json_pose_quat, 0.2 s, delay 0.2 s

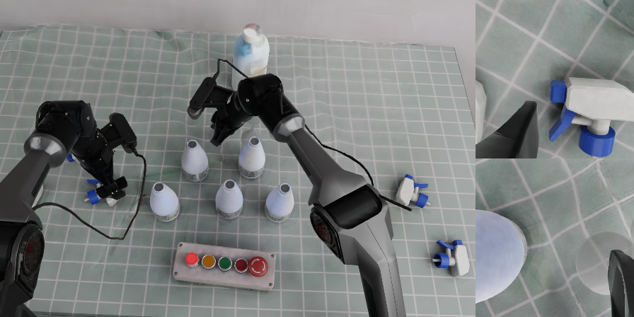R 465 33 83, 22 38 -90, 89 -46 2, 9. L 340 249 79, -1 -7 -100, -85 -53 5, 96. Camera -2 3 861, 44 -2 -90, 2 -100 3
{"right": {"position": [0.465, 0.033, 0.083], "rotation": [0.106, -0.832, -0.508, -0.196], "gripper": 0.009}, "left": {"position": [0.340, 0.249, 0.079], "rotation": [0.034, 0.874, -0.484, 0.013], "gripper": 0.096}}

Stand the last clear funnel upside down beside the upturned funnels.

{"right": {"position": [0.465, 0.031, 0.063], "rotation": [0.114, -0.839, -0.500, -0.183], "gripper": 0.000}, "left": {"position": [0.335, 0.262, 0.072], "rotation": [0.006, 0.856, -0.516, -0.001], "gripper": 0.097}}
